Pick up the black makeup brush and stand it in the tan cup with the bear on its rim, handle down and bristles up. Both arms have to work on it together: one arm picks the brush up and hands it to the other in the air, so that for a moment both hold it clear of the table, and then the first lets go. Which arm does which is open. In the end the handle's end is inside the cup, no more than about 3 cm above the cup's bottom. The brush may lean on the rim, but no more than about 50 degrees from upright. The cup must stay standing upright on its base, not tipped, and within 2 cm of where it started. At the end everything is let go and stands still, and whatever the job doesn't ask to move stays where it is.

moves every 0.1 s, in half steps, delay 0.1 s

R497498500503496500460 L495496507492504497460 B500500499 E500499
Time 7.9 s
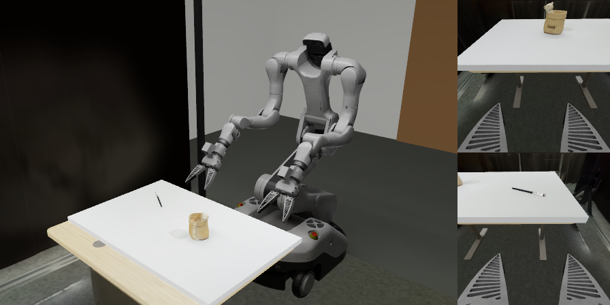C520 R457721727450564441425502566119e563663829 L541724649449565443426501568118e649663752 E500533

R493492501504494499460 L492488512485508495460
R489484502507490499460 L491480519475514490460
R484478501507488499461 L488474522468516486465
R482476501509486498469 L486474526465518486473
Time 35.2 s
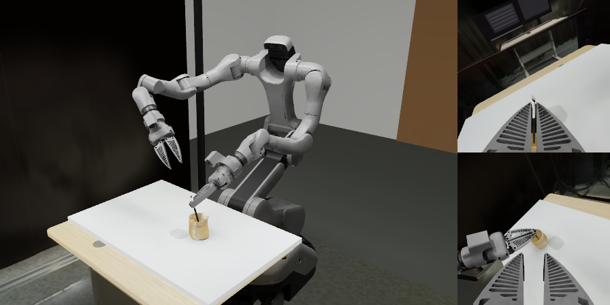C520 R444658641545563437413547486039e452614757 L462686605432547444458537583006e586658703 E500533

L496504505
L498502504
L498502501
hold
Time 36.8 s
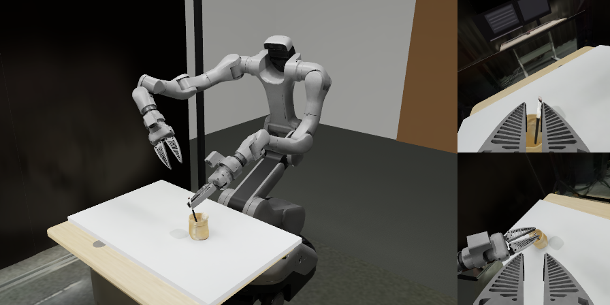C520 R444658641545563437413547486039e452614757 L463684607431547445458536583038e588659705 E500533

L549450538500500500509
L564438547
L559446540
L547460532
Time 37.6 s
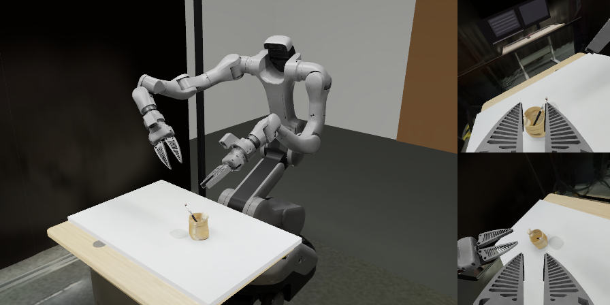C520 R444658641545563437413548486039e452614757 L475672616431547445458536583043e596661707 E500533

hold
hold
hold
hold
hold
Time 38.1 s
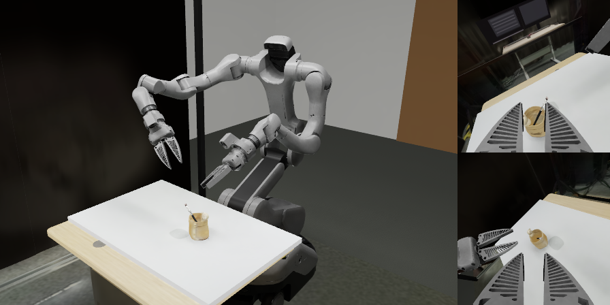C520 R444658641545563437413548486039e452614757 L475672616431547445458536583043e596661707 E500533

hold
hold
hold
hold
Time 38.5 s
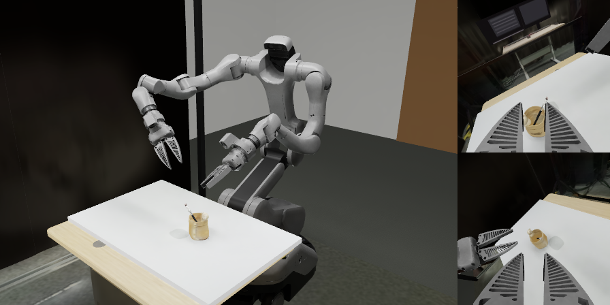C520 R444658641545563437413548486039e452614757 L475672616431547445458536583043e596661707 E500533

hold
hold
hold
hold
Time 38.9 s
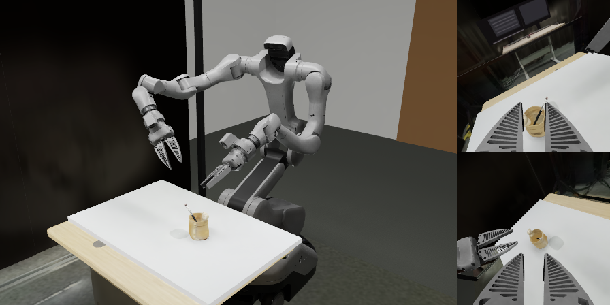C520 R444658641545563437413548486039e452614757 L475672616431547445458536583043e596661707 E500533

hold
hold
hold
hold
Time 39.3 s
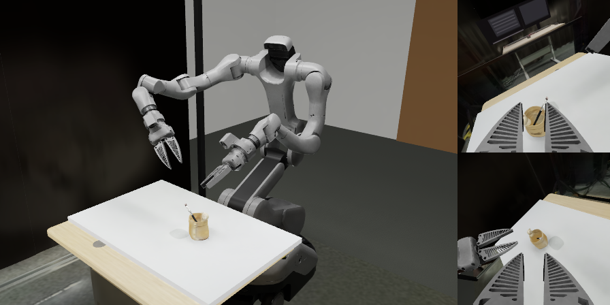C520 R444658641545563437413548486039e452614757 L475672616431547445458536583043e596661707 E500533

done
